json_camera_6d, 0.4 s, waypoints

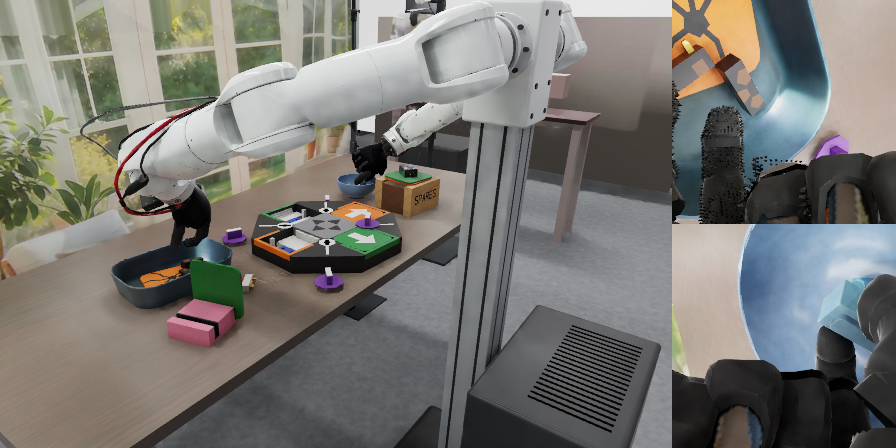R 86 -141 1650, -13 75 65, 93 -14 34, 13, tips -2 -142 191, 6 -149 181, 0 -131 118, 8 -123 102, 20 -127 101. L -328 41 1071, -40 88 24, 30 -11 95, 25, tips -29 144 189, -13 166 183, -19 132 96, -3 134 89, 8 132 78. Camera 550, 0 -92 -38
{"right": {"position": [0.086, -0.141, 1.650], "rotation": [-0.346, -0.647, 0.680, 0.930, -0.140, 0.341], "gripper": 0.013, "thumb": [-0.002, -0.142, 0.191], "index": [0.006, -0.149, 0.181], "middle": [0.000, -0.131, 0.118], "ring": [0.008, -0.123, 0.102], "little": [0.020, -0.127, 0.101]}, "left": {"position": [-0.328, 0.041, 1.071], "rotation": [-0.864, -0.452, 0.224, 0.305, -0.114, 0.945], "gripper": 0.025, "thumb": [-0.029, 0.144, 0.189], "index": [-0.013, 0.166, 0.183], "middle": [-0.019, 0.132, 0.096], "ring": [-0.003, 0.134, 0.089], "little": [0.008, 0.132, 0.078]}}

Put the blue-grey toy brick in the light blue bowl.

{"right": {"position": [0.086, -0.139, 1.651], "rotation": [-0.346, -0.645, 0.681, 0.930, -0.140, 0.340], "gripper": 0.000, "thumb": [-0.002, -0.142, 0.191], "index": [0.006, -0.149, 0.181], "middle": [0.000, -0.131, 0.118], "ring": [0.008, -0.123, 0.102], "little": [0.020, -0.127, 0.101]}, "left": {"position": [-0.328, 0.041, 1.071], "rotation": [-0.864, -0.451, 0.224, 0.305, -0.114, 0.945], "gripper": 0.030, "thumb": [-0.028, 0.144, 0.189], "index": [-0.013, 0.165, 0.183], "middle": [-0.019, 0.132, 0.096], "ring": [-0.003, 0.134, 0.089], "little": [0.008, 0.132, 0.078]}}
